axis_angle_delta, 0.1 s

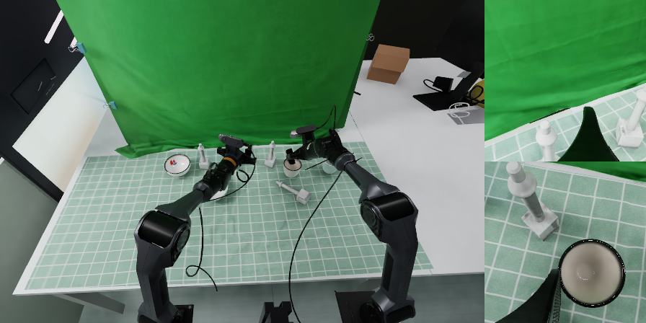R 527 -160 139, 53 14 -83, 25 -97 0, 93. L 527 62 202, 87 -39 -29, -41 -91 -1, 45. Camera -84 70 855, 64 0 -77, -3 -100 -2

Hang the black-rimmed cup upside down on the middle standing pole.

right position: -1.0 0.8 -0.8; rotation: -0.27 0.90 0.35 4.0; gripper: 9.3
left position: -0.3 0.1 -1.1; rotation: 0.25 0.97 0.01 2.0; gripper: 4.5
